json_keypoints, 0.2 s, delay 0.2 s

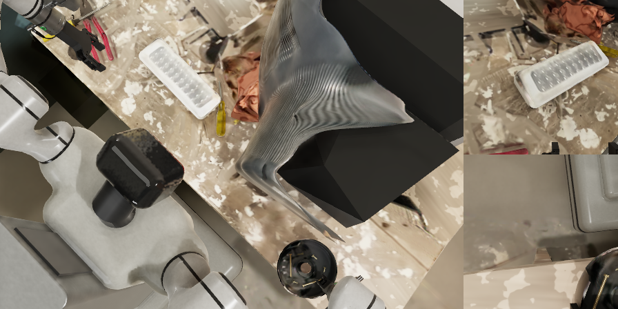R 178 -418 69, 0 0 -100, 9 100 0, 3. L 199 384 132, 20 -51 -84, -57 -76 32, 62. Camera 75 -197 1345, 14 14 -98, 69 -72 0
{"right": {"points": [178.3, -418.4, 189.5, 177.4, -429.6, 69.5, 179.4, -406.8, 69.5]}, "left": {"points": [175.4, 445.3, 232.3, 176.1, 353.3, 145.1, 222.8, 415.3, 118.6]}}

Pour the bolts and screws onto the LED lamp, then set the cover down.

{"right": {"points": [174.5, -400.4, 199.1, 175.2, -410.6, 79.1, 175.0, -390.6, 79.1]}, "left": {"points": [175.5, 445.2, 232.3, 176.2, 353.2, 145.0, 222.9, 415.2, 118.6]}}
